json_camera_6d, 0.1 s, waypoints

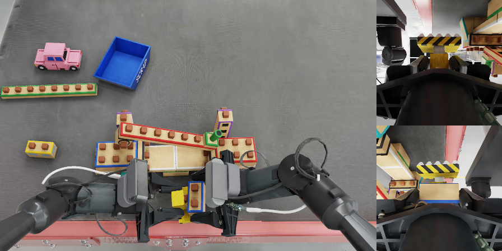R 21 146 720, -75 28 59, -3 89 -45, 63. L -25 156 739, 93 11 35, -8 -88 47, 31. Camera 840, 3 -46 -88
{"right": {"position": [0.021, 0.146, 0.720], "rotation": [0.656, 0.358, 0.665, -0.026, 0.891, -0.453], "gripper": 0.063}, "left": {"position": [-0.025, 0.156, 0.739], "rotation": [-0.362, 0.463, 0.809, -0.077, -0.880, 0.469], "gripper": 0.031}}

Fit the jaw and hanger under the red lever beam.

{"right": {"position": [0.021, 0.153, 0.719], "rotation": [0.663, 0.356, 0.658, -0.008, 0.883, -0.469], "gripper": 0.023}, "left": {"position": [-0.024, 0.153, 0.737], "rotation": [-0.355, 0.464, 0.811, -0.078, -0.880, 0.469], "gripper": 0.000}}
